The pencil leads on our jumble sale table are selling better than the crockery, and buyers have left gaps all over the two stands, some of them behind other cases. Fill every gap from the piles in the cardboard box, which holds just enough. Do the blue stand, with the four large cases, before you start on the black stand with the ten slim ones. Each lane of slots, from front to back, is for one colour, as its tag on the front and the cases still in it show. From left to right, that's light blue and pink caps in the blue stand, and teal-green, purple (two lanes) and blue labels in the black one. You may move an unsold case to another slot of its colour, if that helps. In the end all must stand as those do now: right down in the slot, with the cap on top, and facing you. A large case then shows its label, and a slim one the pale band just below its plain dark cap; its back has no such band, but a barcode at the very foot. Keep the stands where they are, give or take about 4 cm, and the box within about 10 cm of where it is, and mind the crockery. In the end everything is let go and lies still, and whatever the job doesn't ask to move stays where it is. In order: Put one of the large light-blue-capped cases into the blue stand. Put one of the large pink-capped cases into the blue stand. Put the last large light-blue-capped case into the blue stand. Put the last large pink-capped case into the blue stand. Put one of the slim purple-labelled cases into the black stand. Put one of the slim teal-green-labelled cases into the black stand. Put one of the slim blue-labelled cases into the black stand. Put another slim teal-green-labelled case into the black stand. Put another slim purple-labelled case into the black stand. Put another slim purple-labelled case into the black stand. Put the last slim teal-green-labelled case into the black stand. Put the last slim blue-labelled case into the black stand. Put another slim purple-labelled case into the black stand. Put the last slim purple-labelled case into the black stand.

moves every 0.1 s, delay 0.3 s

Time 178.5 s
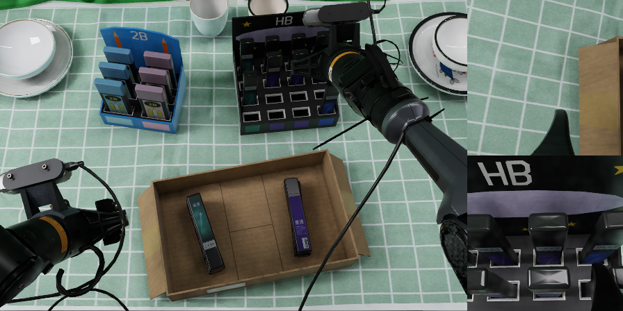C566 R538685379493576565599500510023 L455675300508589545596481520063

R500501500500500500511 L512499503497499498500
R500496497500500500508 L526499505493499496500
R500490495 L537501506490498495500
R500488495 L535503504490498495500
R500478487500500500508 L537506502489498495500
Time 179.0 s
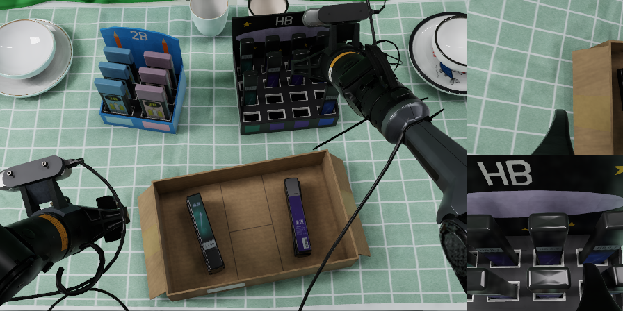C566 R538685379493576565599500510033 L457673302510588546596479520063

R500469481499500501508 L539508502488498496500
R501463476 L544507502487498496500
R500473481 L531507500490498497500
R500477475499499501521 L527508498491498498500
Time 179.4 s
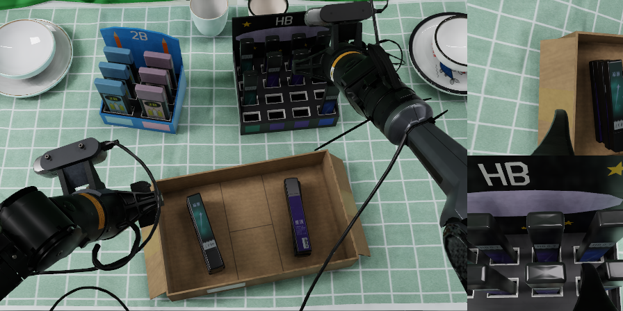C566 R539683377494576565600500510038 L469673304514592537594476524063

R500478467499498501521 L527510497491498498500
R501475461498498502510 L532510497490498498500
R500477469 L525509496491498499500
R500481471 L517508496493498499500
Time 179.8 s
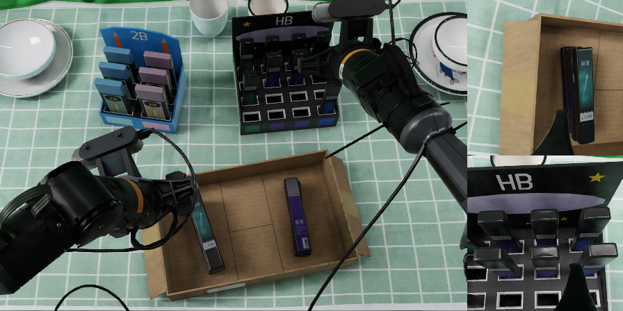C566 R540674371493576565600501510055 L480674306517594530593474527063

R500485472498498502500 L510507495494499500500
R501487472498498502500 L508507496495499500500
R500487476 L507506496496499501500
R500489480 L506506496496499501500
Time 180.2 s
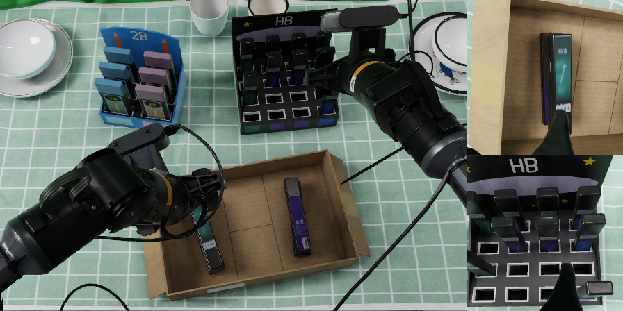C566 R540668362491576564599503511060 L488675306519595524592474530063

R499491483 L505506496496500501500
R499493487 L503506496497500501500
R499494488499499501500 L501505496497500501500
R499494488 L501505496497500501500
